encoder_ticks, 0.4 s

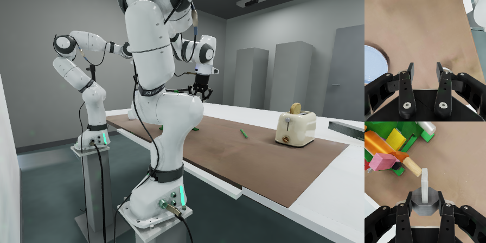R joints 20 -21 6 -138 15 124 -20, 392 -156 202, 3 24 -97, 65 -74 -16, 43. L joints -35 -43 21 -139 14 98 99, 344 403 270, 0 0 -100, -90 43 0, 43. Camera -346 -914 327, 62 75 -22, 77 -64 0
2276,1806,2115,477,2222,3459,1818,43,1653,1555,2290,465,2212,3165,3171,43

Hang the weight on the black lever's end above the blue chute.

2303,1900,2075,572,2322,3518,1683,3,1653,1555,2290,465,2211,3165,3171,43
